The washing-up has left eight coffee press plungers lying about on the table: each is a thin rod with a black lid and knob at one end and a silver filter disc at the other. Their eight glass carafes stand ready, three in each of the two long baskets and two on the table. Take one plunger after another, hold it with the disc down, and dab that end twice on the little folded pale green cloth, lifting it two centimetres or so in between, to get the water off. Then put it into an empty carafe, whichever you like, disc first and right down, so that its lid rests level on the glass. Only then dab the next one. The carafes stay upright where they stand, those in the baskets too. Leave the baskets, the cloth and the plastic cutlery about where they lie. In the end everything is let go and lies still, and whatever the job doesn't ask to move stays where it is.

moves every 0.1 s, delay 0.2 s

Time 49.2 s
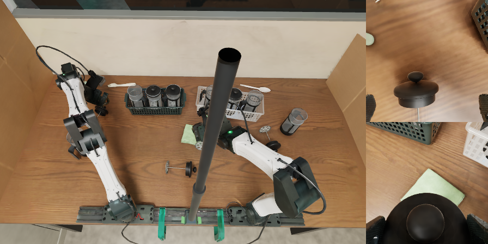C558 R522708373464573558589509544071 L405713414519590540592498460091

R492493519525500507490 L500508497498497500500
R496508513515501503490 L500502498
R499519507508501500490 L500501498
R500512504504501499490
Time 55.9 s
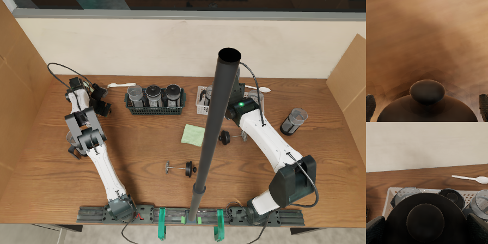C558 R547669400513550586599496488071 L401737415515592537594499466091

R508522503495504498490
R508522503495504498490
R506521502496503499490
R504517500497502499490
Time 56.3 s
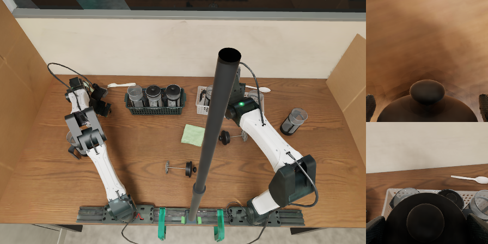C558 R548669401513550586599496487071 L401737415515592537594499466091

R502510500
R501504500
hold
hold
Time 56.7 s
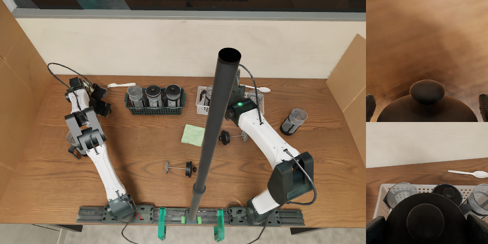C558 R549674401516552584599495484071 L401737415515592537594499466091

hold
hold
hold
R498500507502500501490 L500499500500500500460
R495499514505500502490 L500499500500500500460
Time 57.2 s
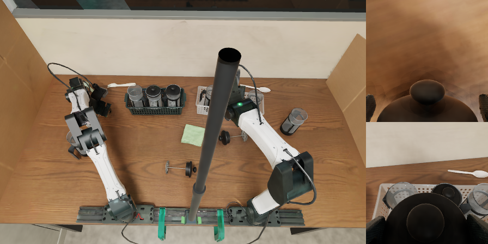C558 R550675401516552584599495484071 L401737415515592537594499466091

R492501525509501504490 L500500500500500500460
R489503532511501505490 L500500500500500500460
R490507534511501505490 L499482501502500501460
R490510533511501505490 L499465502504500501490
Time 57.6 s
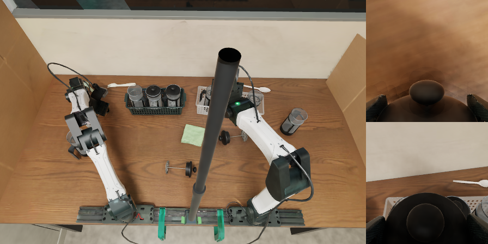C558 R548673408515544589599501483071 L401737416515592537594499466071

R491512526508500503490 L507458495504508503490
R492514520505500502490 L515453489505515504490
R494513513 L533458475505527505490
R496510508 L550469461503535504490
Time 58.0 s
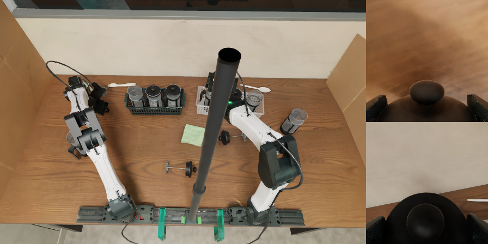C558 R544674419514531594598509483071 L402733414516592536593498463071

R498505504 L566485452501543502490
R498500502 L571494450501546500490
R499498502 L573499452503549499490
R499498502 L574499455504550498490
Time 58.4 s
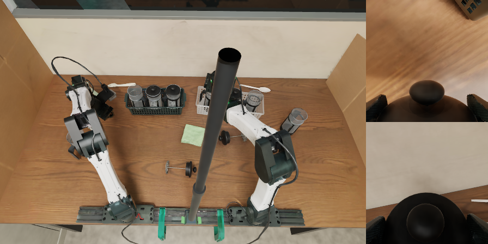C558 R543678421514531594598509483071 L415725401523593529576502435071

R498499501 L570504463503546496490
R498498501 L565510469502541495490
R498498501 L547519477501528495490
R498498501 L532524482499518495490
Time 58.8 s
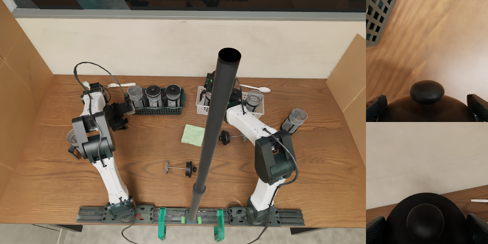C558 R544678422514531594598509483071 L437727389535593515537501407071

R498498501 L517521489499509496490
R498497501 L511519492499504496490
R499497501 L510517491498502496490
R499496501 L510514490496502496490
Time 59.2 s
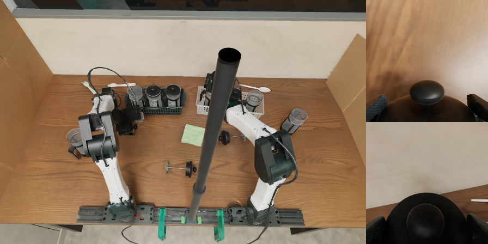C558 R543678422514531594598509482071 L445732385538592509519502402071

R498497501 L509510491497501496490
R498497501 L509509492497501496490
R499497501 L509508492497501496490
R499496501 L509508492497501496490
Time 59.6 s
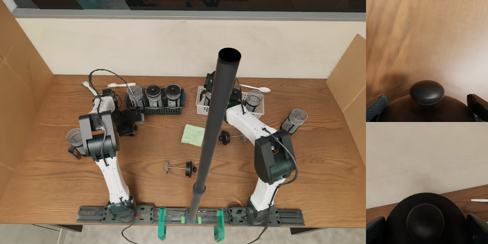C558 R543678422514531594598509482071 L445734385538592508518502402071

R499496501 L508507493497501497490
R499496501 L505504495
R499498500 L503502498
hold
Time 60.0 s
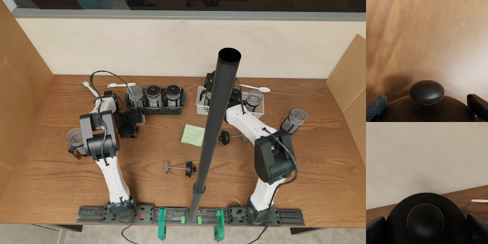C558 R543678422514531594598510483071 L447736383540591506517499401071

hold
hold
hold
R498505501 L500500499500500500522
R498511502499499499490 L500500499500500500522
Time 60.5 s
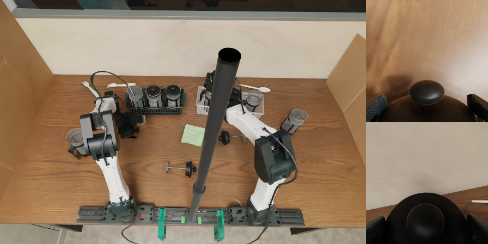C558 R543678422514531594598510483071 L448736383541591506517498401071

R498522503496499498490 L496481506504499501519
R498531504493500497490 L492463512507498502500
R497538504492500497490 L485448511505496508500
R497540505492500497490 L477437511503493514500
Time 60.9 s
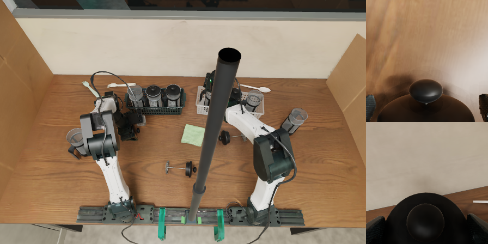C558 R543679423514530594598510483071 L448736382541591505517498401091

R498540504492500497490 L475447509496491528500
R498539504492500497490 L476463508490490540500
R499536504494500497490 L483473508490491549500
R499533503495500498490 L483479509493492553500
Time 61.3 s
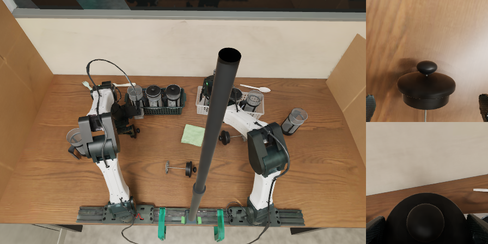C558 R542691425515537592598505482071 L445723383534594502520495402091

R499528502495500498490 L483486505497493555500
R499526501495500498490 L483487504502494556500
R500521501496500498490 L487490504508497552500
R500517501497500499490 L491492505512500548500
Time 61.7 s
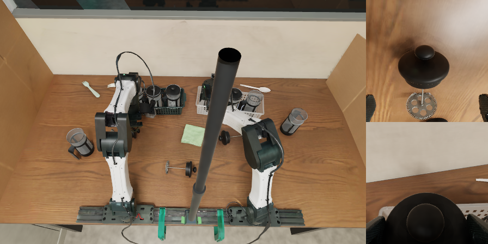C558 R542702426516543589598502482071 L448717383483598490522494403091

R500512500 L492501502509501535500
R500510500498500499490 L493507503507501523500
R500508499 L490504504505499514500
R500507499 L489499503504498510500
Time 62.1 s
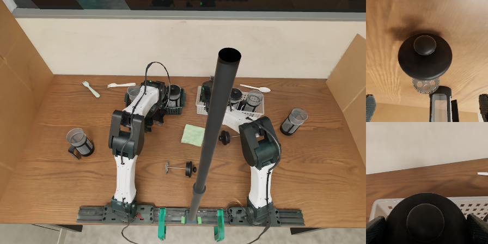C558 R542707427516545588598500482071 L451719382447585497517507402091

R500505499 L490495504504498507500
R501505499 L492495504504499506500
R501504499 L493495504503499506500
R501503499 L493496504503499505500
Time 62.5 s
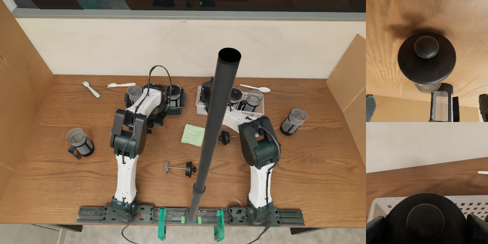C558 R542708427516546588598500482071 L450721382442582498517509402091

R500502499 L494496503503499504500
R500502499 L496497502502500503500
L498498502
hold
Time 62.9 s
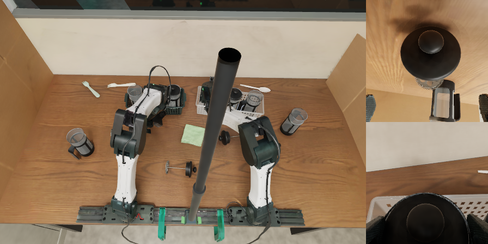C558 R542708427517546587598499482071 L448720382439580499517512402091

hold
hold
hold
hold
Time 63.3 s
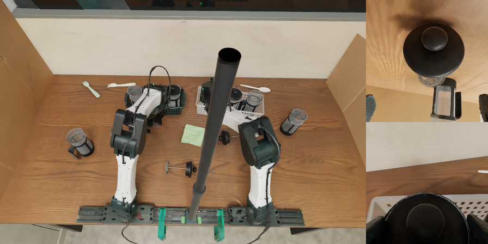C558 R542708427517546587598499482071 L448719383438579500517513402091

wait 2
R501501500500500500516 L498513500500499499500
R501500500500500500516 L496526499
R499479495503500501514 L493536496
R498459491505500502500 L491541494496498500500
R501450480503497500500 L491535495496499500500
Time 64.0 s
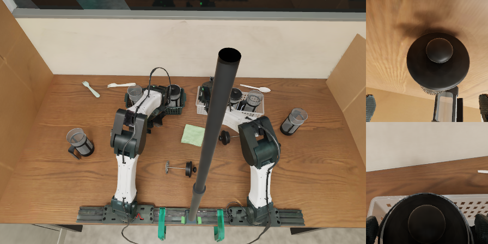C558 R542708427517546587598499482085 L448724384439579502517516403091

R503441471502495499500 L490529495497498500500
R514453457496486495500 L491516496
R524476446489477490500 L493507497
R537499440484474488506 L494503498
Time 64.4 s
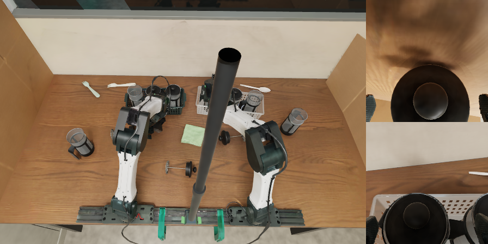C558 R544698420516549586599496484085 L447735383439579501518515403091

R548508441483474488506 L494502498
R549511441484475492500 L494502498
R547512442486475495500 L494502498
R546512443488478499500 L495502498
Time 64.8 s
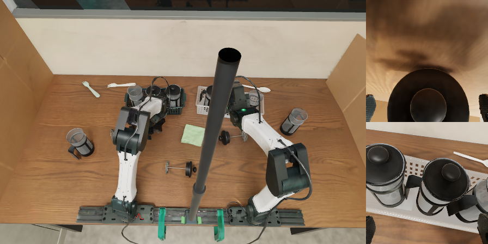C558 R559698401508564576599483504090 L447736383439579500518514403091

R544514444490479501500 L498502498
R544514445493483505500 L500502499
R544515446496485507500
R544516447500490509500
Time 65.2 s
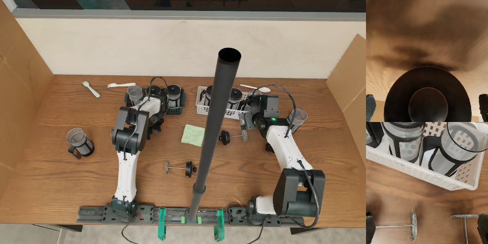C558 R578702384502576565597483518090 L446736383438579499519514403091

R544517449503493510500
R539523455505498510500
R535528463506501509500
R517528479506499507500
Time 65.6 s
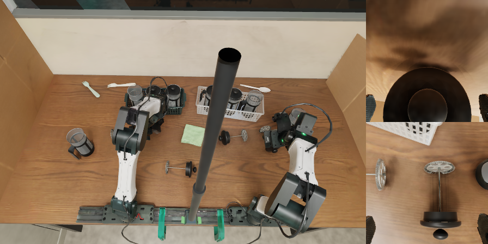C558 R603710363496580559598493517090 L446736383438579499519513403091

R504528492504496506500
R492519498503495505500
R490510499503496504500
R491503499503497503500
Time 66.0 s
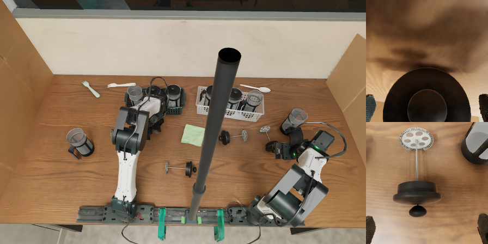C558 R613719356494579562599497513090 L446736383439579499519513403091

R492502498502497503500
R492503498502498503500
R492503498502498503500
R493503498502498503500
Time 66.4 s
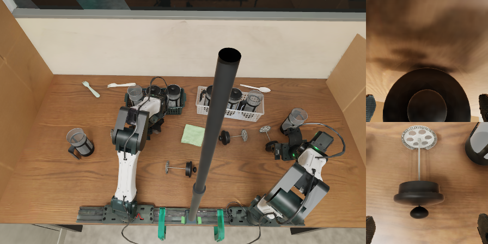C558 R612720357493578562599498514090 L446736383439579499519513403091

R496500499
R498498500
hold
hold
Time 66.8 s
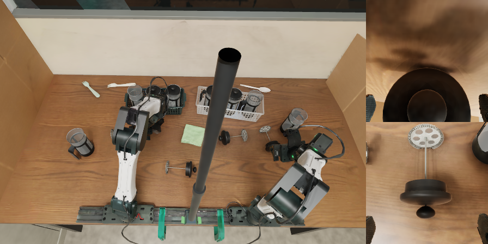C558 R610721356489577563599501516090 L446736383439579499519513403091

hold
hold
R501507503500502499500 L500500500500500500460
R501515506499503500500 L500500500500500500460
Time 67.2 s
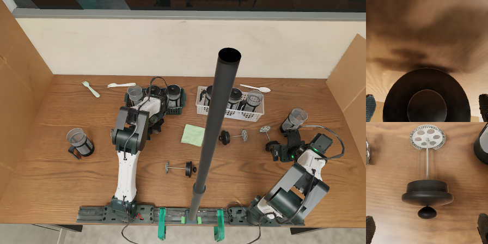C558 R610721356489577563599501516090 L446736383439579499519513403091

R498528509498503501500 L500500500500500500460
R496540511496503503500 L500500500500500500460
R493542508494502504500 L501482503503500499460
R494537505493502504500 L503464506506500498490
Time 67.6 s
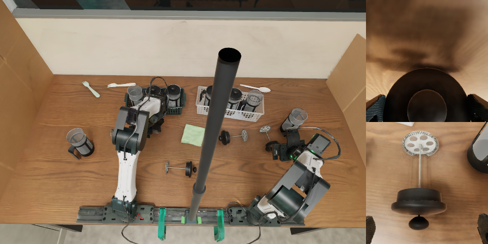C558 R611724360492574567599496516090 L446736383439579499519513403071

R496528504495502502500 L519451505518493493490
R497524504496502501500 L534439507532486488490
R497519501495502501500 L558437509546480479490
R497514499495502502500 L576445505551478472490
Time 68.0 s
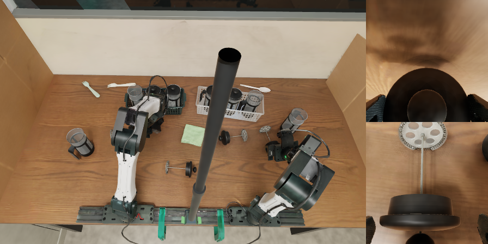C558 R610733363490574566599498517090 L447731382441581500522516404071

R499509498496502501500 L584457501548476464490
R499508499496502501500 L583463497544476458490
R499508499496502501500 L581465497538475452490
R499508499496502501500 L580464495533476448490
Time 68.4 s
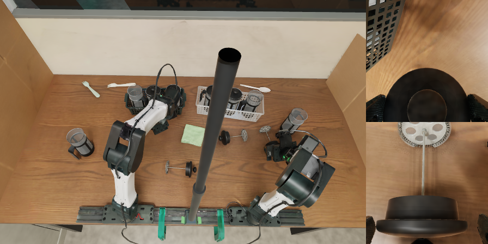C558 R610735363490575566599498517090 L471716385463586535548550428071

R500506499497502501500 L581465495527479445490
R501504499 L580468494522482443490
L570476494515487449490
L560483493510491455490
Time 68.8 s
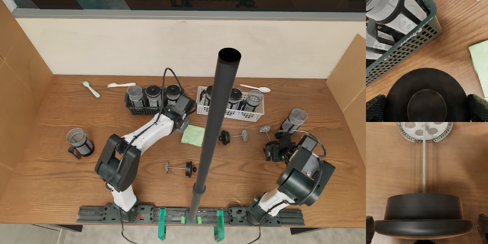C558 R609737363490576564599500515090 L498708386499577563583536458071

L540493493506495470490
L526501493503497481490
L513501494501499490490
L508499496501499495490
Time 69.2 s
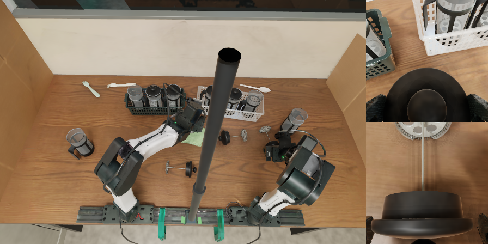C558 R610737362490577563599500515090 L515706386523564574595502468071

L506496496501500497490
L506494497
L506494497
L506494497
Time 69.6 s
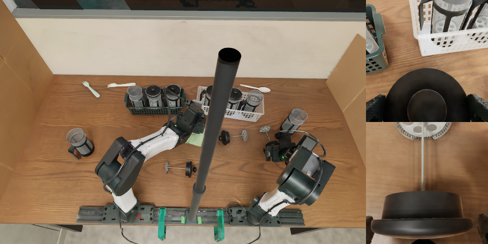C558 R610737362490577563599500515090 L516708385525563574595498470071

L505494498
L502495499
L500495500
L500495500
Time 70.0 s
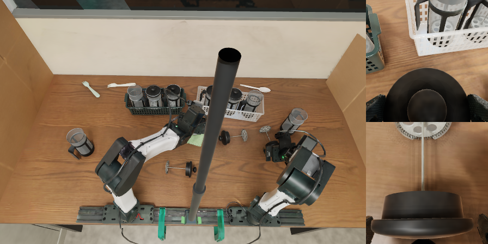C558 R610737362490577563599500515090 L518707384526562574595497469071

L500495500
L500495500
L499496501
L499496501
L499496501
L499496501
L499497501
L499498501
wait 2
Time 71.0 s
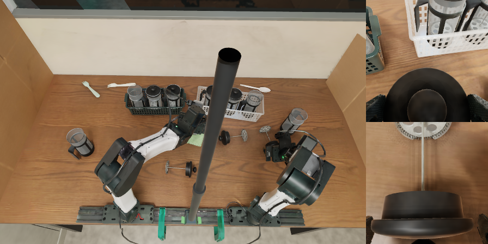C558 R610737362490577563599500515090 L518706384526562574595497469071

L500509500498500502490
L500518500496500503490
L498529496492501506490
L496541493489501509490
L497538493490501508490
L499526496493501505490
L502501501500501499490
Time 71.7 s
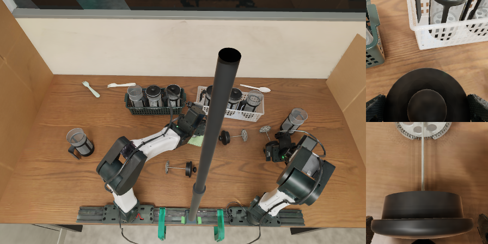C558 R610737362490577563599500515090 L517711383524566571595499469071

L504483505505500495490
L504472505507500494490
L501466501507500494490
L500490501502500498490
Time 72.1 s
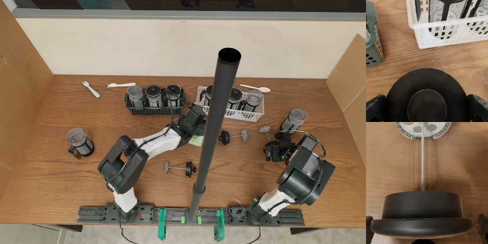C558 R610737362490577563599500515090 L518712384524565572595499469071

L501516501497500502490
L499539497491501507490
L496552493486501510490
L496543493488501509490
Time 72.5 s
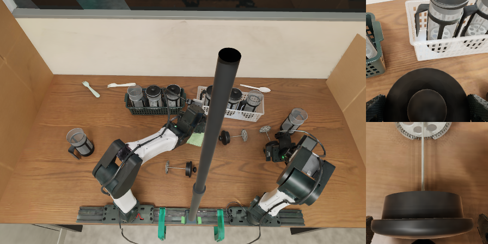C558 R610737362490577563599500515090 L518705384527560575595496469071

L499528495492501505490
L503500502500501499490
L505484506505500495490
L505471505508500493490
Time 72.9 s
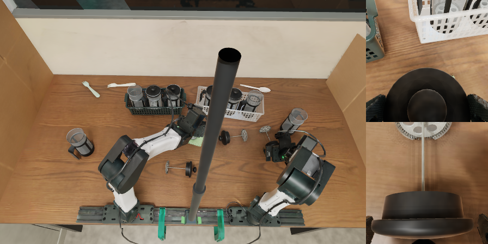C558 R610737362490577563599500515090 L517713383523568570595500469071

L502462502508500493490
L493454496506501495490
L487451491504501497490
L468456482502501498490
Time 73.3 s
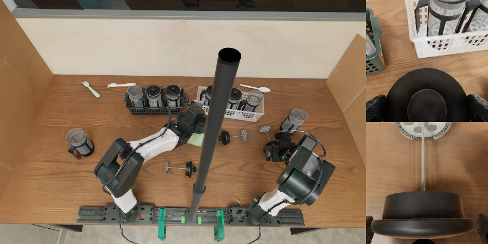C558 R610737362490577563599500515090 L518706384527561575595496469071

L453459477503501498490
L438470472503499499490
L432486467500498501490
L433493465499497502490
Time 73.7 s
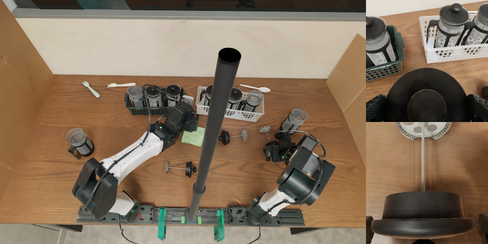C558 R610737362490577563599500515090 L505688377528555579595494471071

L434492465500495501490
L434485466503492500490
L434482467504490500490
L434484466503486501490
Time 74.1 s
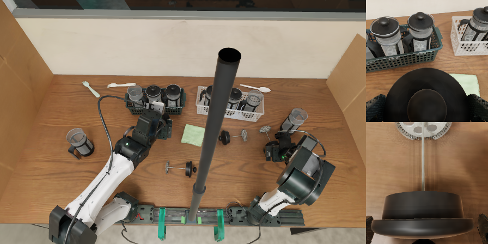C558 R610737362490577563599500515090 L479680365519553583598495481071

L435488466502484502490
L435490466501480503490
L435490466501476503490
L435490466501472503490
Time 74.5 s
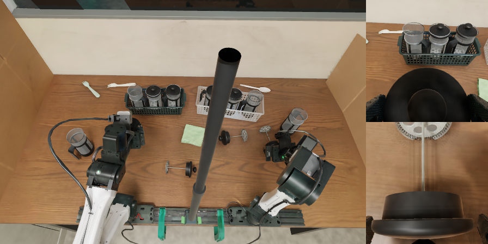C558 R610737362490577563599500515090 L453673352498546589600495504071

L434488466502469503490
L438495472500471502490
L442503477498473501490
L460511490496484499490
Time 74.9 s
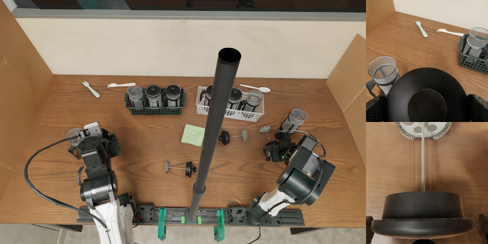C558 R610737362490577563599500515090 L427671340462544581590498544071

L473520501495492496490
L488523507494499495490
L495517507495502496490
L499509506497503497490
